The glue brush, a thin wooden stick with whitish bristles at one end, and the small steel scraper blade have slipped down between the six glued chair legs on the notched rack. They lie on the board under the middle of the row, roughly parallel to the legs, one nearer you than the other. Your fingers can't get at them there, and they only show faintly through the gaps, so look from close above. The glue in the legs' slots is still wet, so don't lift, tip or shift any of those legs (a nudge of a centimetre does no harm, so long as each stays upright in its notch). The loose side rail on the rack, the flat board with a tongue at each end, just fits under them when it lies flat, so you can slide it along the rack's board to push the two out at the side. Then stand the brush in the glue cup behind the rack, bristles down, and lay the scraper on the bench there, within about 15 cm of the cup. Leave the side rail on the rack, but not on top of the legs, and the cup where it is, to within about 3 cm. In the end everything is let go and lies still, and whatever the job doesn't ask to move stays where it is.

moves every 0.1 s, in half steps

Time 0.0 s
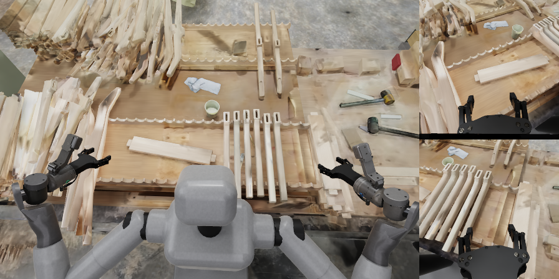C560 R610716348471558576594501535073e608721236 L396717359536557574590499457072e389720245

R496500505500498500500e505500504
R481502520499492502500e516500517
R463504540499482502500e533498536
R442506556498474504500e546494556
R424506565498468504500e554490571
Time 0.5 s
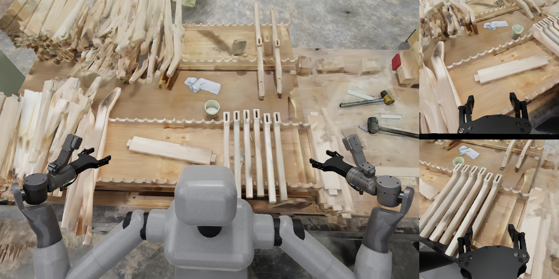C560 R601717357460558571588504547073e615720245 L396717359536557574590499457072e389720245

R408510571495464502500e558482586
R396514572492462498500e558472600
R388518566490460493500e553460610
R385524558488460488500e545448613
R388528548487462485500e533436614
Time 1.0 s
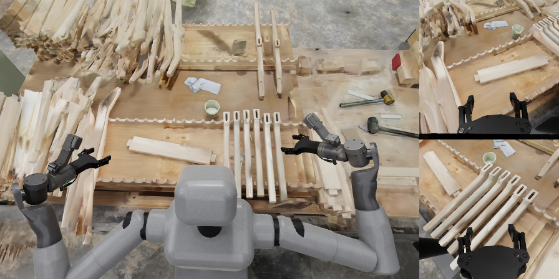C560 R577721372443565551570505571073e627712267 L396717359536557574590499457072e389720245

R399534538485466480500e520426610
R415540528485470475500e508420602
R430546519485474472500e497420592
R446544514486480473500e488422579
R465534512491486473500e482426560
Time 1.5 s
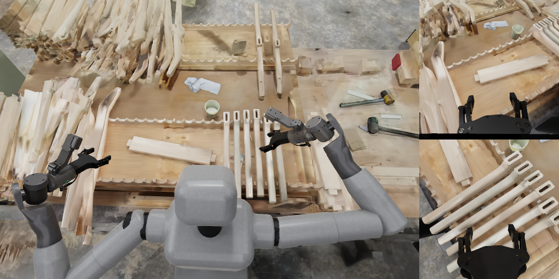C560 R556732379450583526550503586073e628692292 L396717359536557574590499457072e389720245

R480528508494490477500e482438547
R490522506495492482500e482452531
R497512505496496489500e489470519
R500504504e496488509
hold
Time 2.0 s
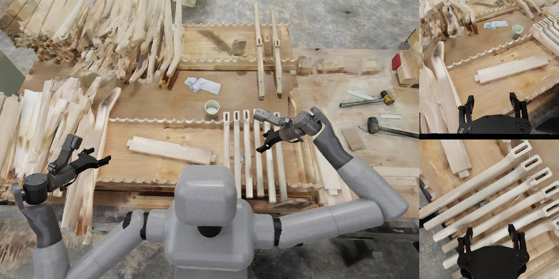C560 R554736380458588521546500589073e625683299 L396717359536557574590499457072e389720245

hold
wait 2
Le500502500
L501502503501502498500e498504504
L503506508e496510507
L505510513503504495500e497516512
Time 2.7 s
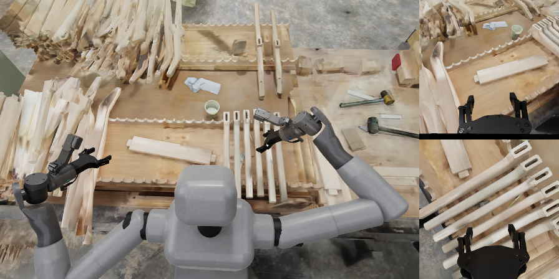C560 R554736380458588521547501589073e625683299 L397718360537557574590498457072e388720246

L506510519505506494500e495522515
L508514524506506492500e492526521
L514516527506508492500e492530525
L516518530506510492500e490532531
L521518535506512492500e489532537
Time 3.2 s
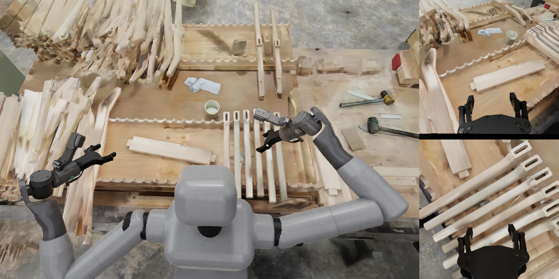C560 R554736380458588521547501589073e625683299 L400722366546550574587494450072e387728252

L525518539507514490500e489532541
L533520543507516490500e489534546
L538520545506516492500e489532550
L543520548507518495500e489530555
L547520550506520496500e489526559
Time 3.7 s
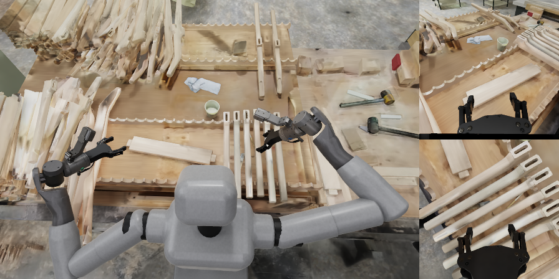C560 R554736380458588521547501589073e625683299 L408728377558543569578493438072e384735264

L553518550505522498500e488522561
L560516551506522501500e489518564
L562518550508522502500e491514564
L563518549506522505500e491510564
L562520546506522510500e490502566
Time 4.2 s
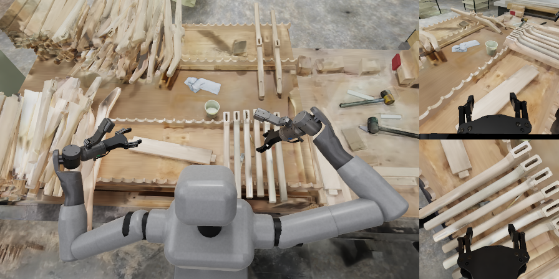C560 R554736380458588521547501589073e625683299 L421733389568541560567497426072e382739278

L561516543505524512500e490496566
L559520540505524513500e491490564
L552520539506522516500e491484560
L548524534506520519500e493480556
L538524532506520521500e492474552
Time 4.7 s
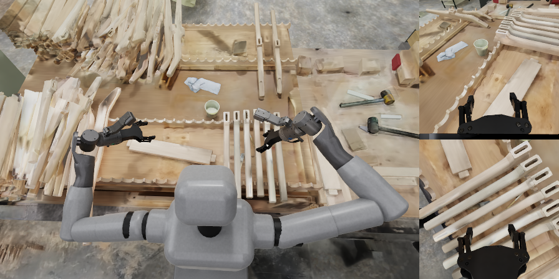C560 R554736380458588521547501589073e625683299 L436739399573549547549510413072e379736294

L529526527505518522500e492470549
L518528527506516525500e492466543
L508530524505514527500e492464539
L496530522502512528500e492462534
L485528522502510528500e493460528
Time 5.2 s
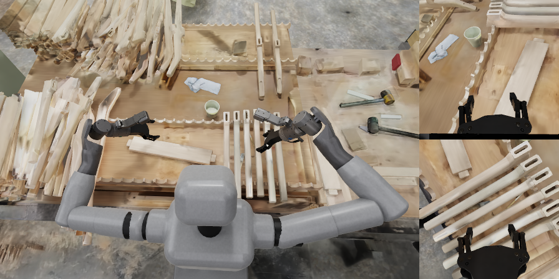C560 R554736380458588521547501589073e625683299 L438747405566564540533523409072e377727304

L475528519502508528500e492460521
L465528516503506526500e493462514
L459526516503504526500e493464510
L451524514501502525500e495464506
L446522511501502525500e494466504
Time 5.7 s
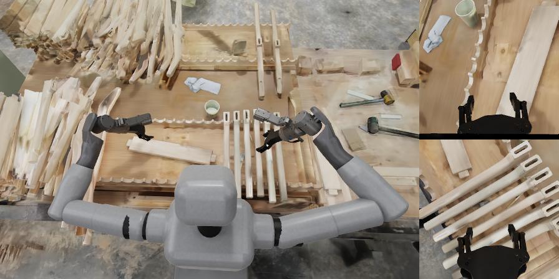C560 R554736380458588521547501589073e625683299 L429754409551577538523531408072e376719307

L441520507500502522500e496468500
L442518505499500520500e495472497
L440516504499498520500e495476496
L442514501500498518500e496478494
L445512498499498515500e497480492
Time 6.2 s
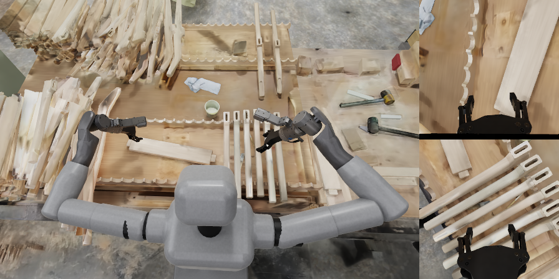C560 R554736380458588521547501589073e625683299 L415759410537585538517534408072e375712306

L448512497497498514500e496484494
L455510496498498513500e498486495
L462508497500498509500e497490492
L468506498499498506500e498492495
L477504498e499494497
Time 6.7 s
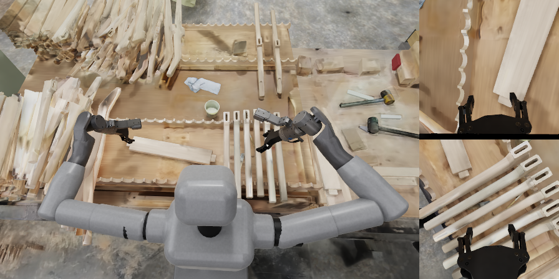C560 R554736380458588521547501589073e625683299 L406762409530588537515534407072e374710305

L485500499500500504500e499496497
L491500500e500498500
hold
hold
hold
hold
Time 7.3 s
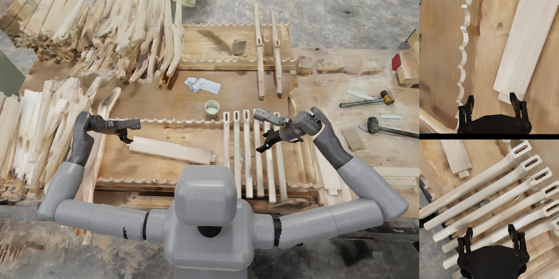C560 R554736380458588521547501589073e625683299 L404762409528588537515534407072e374709305

L493508496491508505485
L486518493482516509485
L487520496480518508489
L485520495480518508500
L482518496481520511500
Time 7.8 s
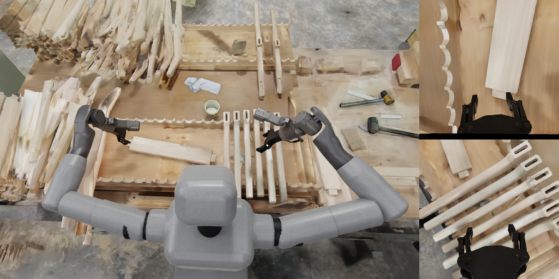C560 R554736380458588521547501589073e625683299 L402767406527594520499521402058e376707313

L478516496480520513500
L479508498487512509500e516444535
L477506498488510510500
L484510497487514509500
L487512498487514509500
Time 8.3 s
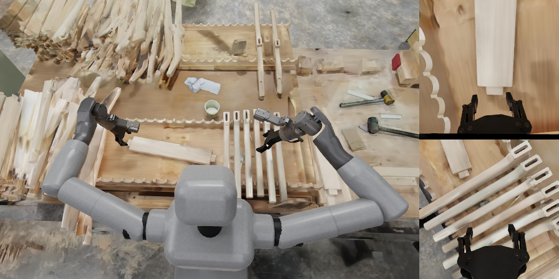C560 R554736380458588521547501589073e625683299 L398770405522598504485507401058e381695322

L487512498489508508500
L490514497492506507500
L495514497493508505500
L497512496494506504500
L498510499
